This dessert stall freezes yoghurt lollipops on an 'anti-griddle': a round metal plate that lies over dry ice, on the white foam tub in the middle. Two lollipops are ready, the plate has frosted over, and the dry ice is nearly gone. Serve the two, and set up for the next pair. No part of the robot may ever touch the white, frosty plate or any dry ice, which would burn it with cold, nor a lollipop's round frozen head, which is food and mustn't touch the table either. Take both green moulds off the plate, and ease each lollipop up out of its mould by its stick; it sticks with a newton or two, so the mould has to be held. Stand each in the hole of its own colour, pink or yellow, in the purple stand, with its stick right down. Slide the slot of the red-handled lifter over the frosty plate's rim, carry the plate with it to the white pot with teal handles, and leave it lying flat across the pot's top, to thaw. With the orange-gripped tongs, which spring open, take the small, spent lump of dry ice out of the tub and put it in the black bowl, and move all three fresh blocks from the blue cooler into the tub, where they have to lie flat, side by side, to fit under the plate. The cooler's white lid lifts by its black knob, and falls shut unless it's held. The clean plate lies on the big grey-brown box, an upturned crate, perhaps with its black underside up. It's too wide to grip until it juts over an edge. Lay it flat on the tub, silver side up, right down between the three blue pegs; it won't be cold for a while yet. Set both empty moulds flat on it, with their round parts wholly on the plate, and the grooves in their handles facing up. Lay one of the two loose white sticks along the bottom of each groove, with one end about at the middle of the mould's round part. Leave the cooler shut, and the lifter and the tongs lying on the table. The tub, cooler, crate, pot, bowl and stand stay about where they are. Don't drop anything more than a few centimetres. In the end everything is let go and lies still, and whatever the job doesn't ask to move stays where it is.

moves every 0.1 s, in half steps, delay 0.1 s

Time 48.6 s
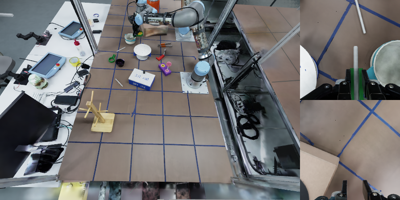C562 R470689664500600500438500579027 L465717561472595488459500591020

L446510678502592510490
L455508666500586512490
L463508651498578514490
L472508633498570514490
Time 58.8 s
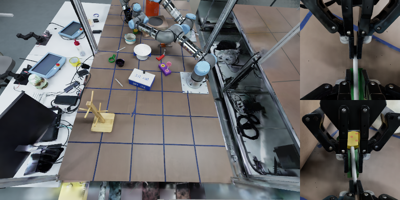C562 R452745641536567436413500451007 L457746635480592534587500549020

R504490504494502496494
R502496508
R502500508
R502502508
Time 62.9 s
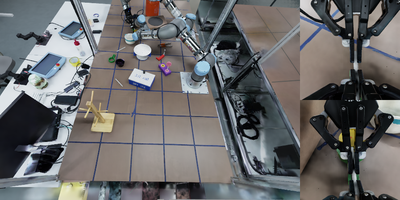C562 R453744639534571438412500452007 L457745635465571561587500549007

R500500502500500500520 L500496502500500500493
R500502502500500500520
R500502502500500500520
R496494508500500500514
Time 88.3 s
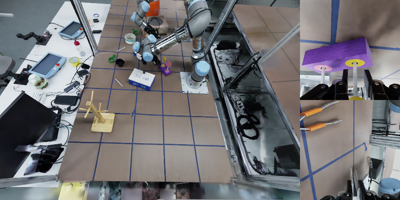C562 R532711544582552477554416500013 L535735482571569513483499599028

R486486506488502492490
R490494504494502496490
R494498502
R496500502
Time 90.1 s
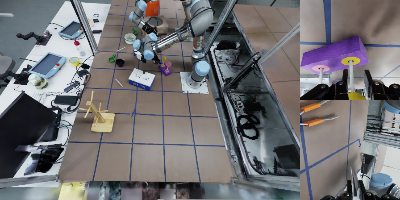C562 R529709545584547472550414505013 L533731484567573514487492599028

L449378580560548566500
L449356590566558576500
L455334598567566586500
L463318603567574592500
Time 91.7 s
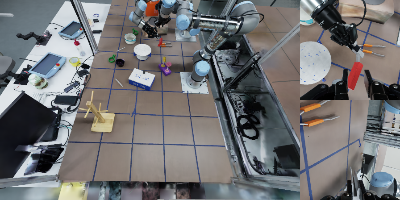C562 R529709545584547472550414505013 L528663519496585553593485533028

hold
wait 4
L498504502
L496514506502504506500
L492530512504510512500
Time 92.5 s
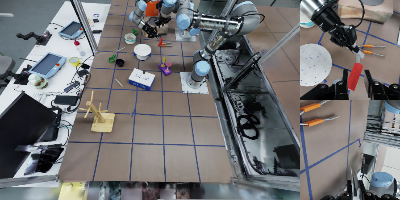C562 R529709545584547472550414505013 L528662519495585553594486531028

L491552518507518522500
L489568526509524530500
L493584532511530540500
L499594538511534546500
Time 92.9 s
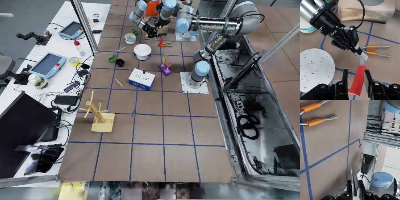C562 R529709545584547472550414505013 L526667521491583555597493525028

L509602540512538552500
L521604541512540556500
L533602539512542558500
L545596537512542558500
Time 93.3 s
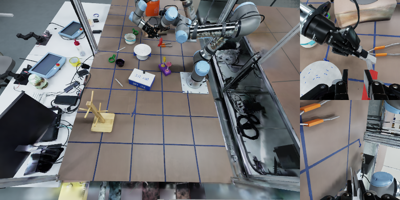C562 R529709545584547472550414505013 L527679526483578561599513510028

L553588534510540556500
L559578528508536552500
L561566524507532546500
L555552518505526538500
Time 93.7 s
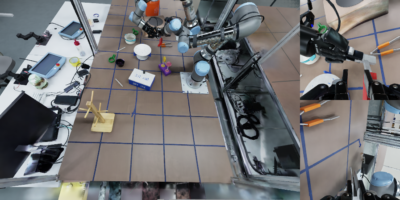C562 R529709545584547472550414505013 L532690530477570567593536495028

L544538513505518528500
L530524509503512518500
L520514505502506510500
L512508504500504506500
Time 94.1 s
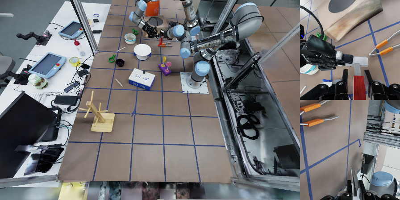C562 R529709545584547472550414505013 L537695532474566571587548488028

L506504502
L504502500
hold
hold
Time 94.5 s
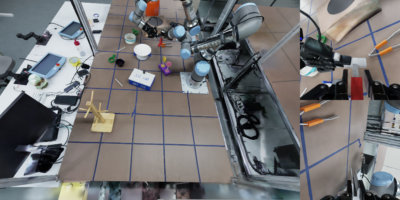C562 R529709545584547472550414505013 L538695532473565571586550487028

hold
hold
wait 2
L494510502500500500516
L490516502500500500516
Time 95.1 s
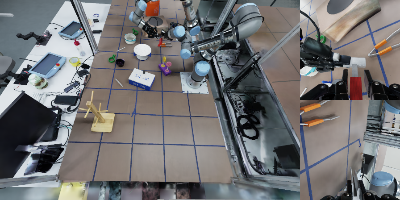C562 R529709545584547472550414505013 L539696532474565571586550487028

L486524504500500500516
L486526504500500502516
L486528504500500502507
L488526504
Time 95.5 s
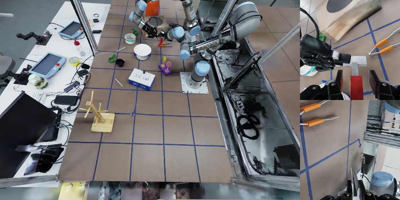C562 R529709545584547472550414505013 L537698532473565571586550487045

L488524504
L488522502
L490518502
L490516500
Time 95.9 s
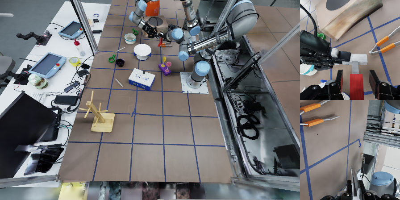C562 R529709545584547472550414505013 L536701532473565571585550487044

L490516500
L492512500
L492512500
L494510500
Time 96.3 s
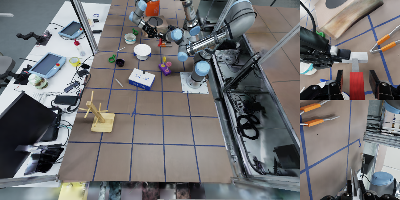C562 R529709545584547472550414505013 L535703532473565571585550487044

L494510500
L494510500
L494508500
L496508500
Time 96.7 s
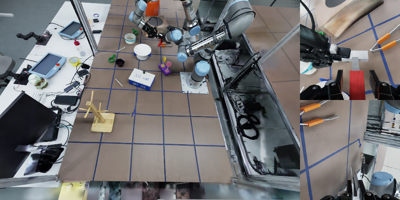C562 R529709545584547472550414505013 L534704532473565571585550487044

L496508500
L496506500
L496506500
L496506500
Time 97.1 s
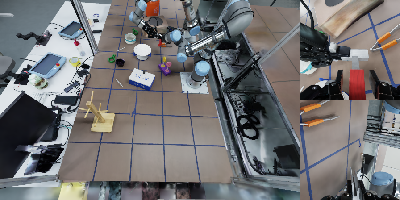C562 R529709545584547472550414505013 L533705532473565571585550487044

L496506500
L496506500
L496508500
L496508500
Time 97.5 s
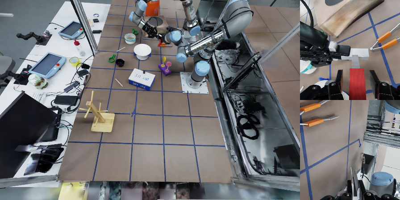C562 R529709545584547472550414505013 L533706532473565571585550487044

L496506500
L498504500
L498502500500500500460
L498500500500500500460
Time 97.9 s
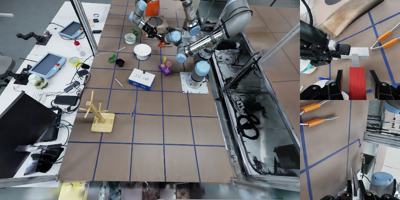C562 R529709545584547472550414505013 L533706532473565571585550487044

L498500500500500500460
hold
L500500500500500500466
L500500500500500500479
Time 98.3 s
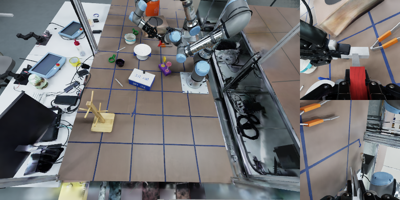C562 R529709545584547472550414505013 L532707532473565571586550487021

L500500500500500500479
L500500500500500500479
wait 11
R500500500500500500524
R500500500500500500524
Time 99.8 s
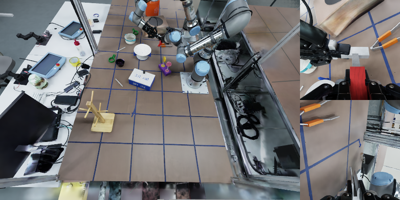C562 R529709545584547472550414505013 L532707532473565571586550487021

R500500500500500500524
R500500500500500500524
R494496502500500500519
R488494504
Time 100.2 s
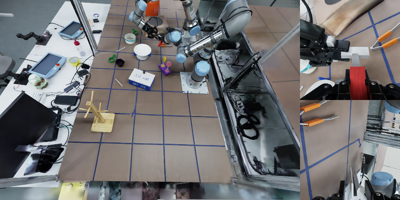C562 R529709544584547472550414505035 L532707532473565571586550487021

R482490507
R478490509
R478490509
R478492509
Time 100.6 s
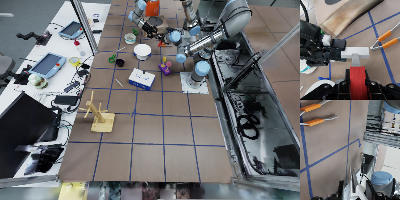C562 R528708545584547472550414505037 L532707532473565571586550487021

R480492509
R482494509
R484494509
R486494506
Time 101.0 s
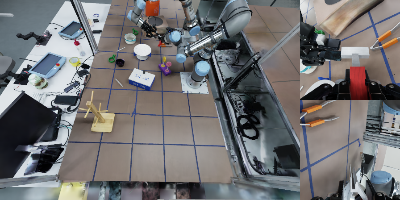C562 R526707546584547472550414505037 L532707532473565571586550487021

R486494506
R488496504
R488496504
R488498504
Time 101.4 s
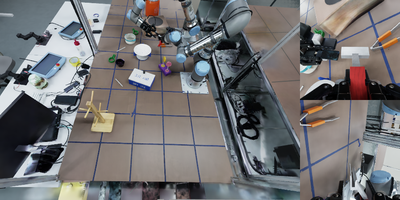C562 R524706546584547472550414505037 L532706532473565571585550487021

R490498504
R490498504
R490498506
R490498506
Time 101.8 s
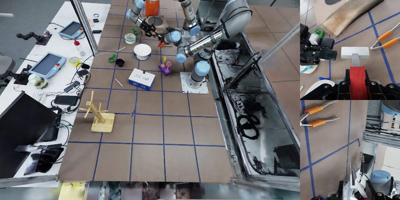C562 R523705546584547472550414505037 L532706532473565571585550487021

R490498506
R492498504
R492498504
R492498504
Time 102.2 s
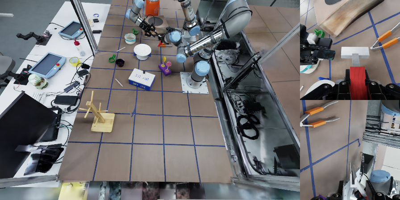C562 R522705547584547472550414505037 L532706532473565571585550487021

R492498504
R492498504
R494500504
R496500502
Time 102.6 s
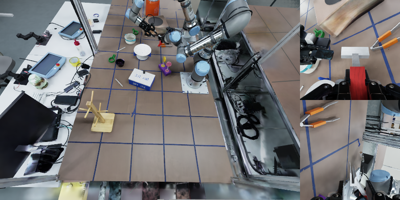C562 R522704547584547472550414505037 L532706532473565571585550487021

R496502502
R498502502
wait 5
L485508482500496494490
L460528437499486482490
L437542396499478468490
L432544384501474466490
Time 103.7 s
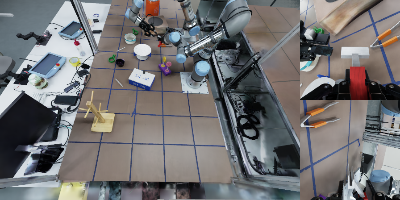C562 R521704547584547472550414505037 L531708530473566570587548488021

L447534406501480472490
L466520437501486482490
L481510465502492490490
L491502484
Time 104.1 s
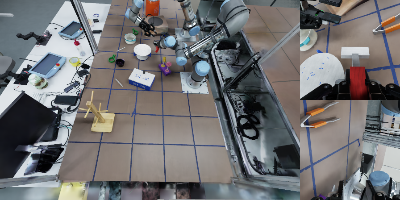C562 R521704547584547472550414505037 L524713518476569568593536496021

L496500492
L498498498
hold
hold
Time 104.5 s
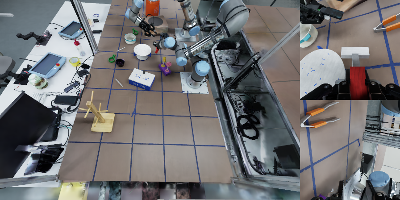C562 R521704547584547472550414505037 L524713516476569568594535498021

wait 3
L492502492500498498490
L471508467502492490490
L444516430505484480490
L418524389511474468490
L401528353517464457490
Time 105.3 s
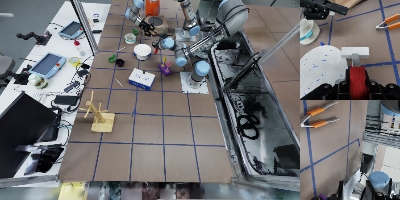C562 R521704547584547472550414505037 L520713513476569568595532501021

L396526327520458453490
L402522319524456453490
L418514331525460457490
L440510364521468467490
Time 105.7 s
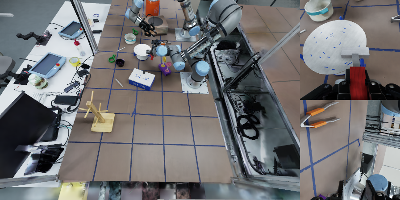C562 R521704547584547472550414505037 L508716494478568569597514518021

L463506407515478477490
L478504445510488488490
L489502470506494494490
L496502486
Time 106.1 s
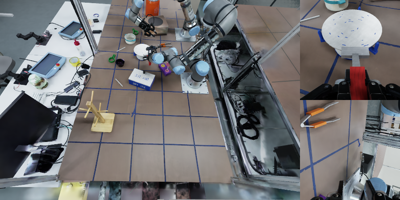C562 R521704547584547472550414505037 L502717481477566572596502529021

L498502494
L500502496
hold
hold
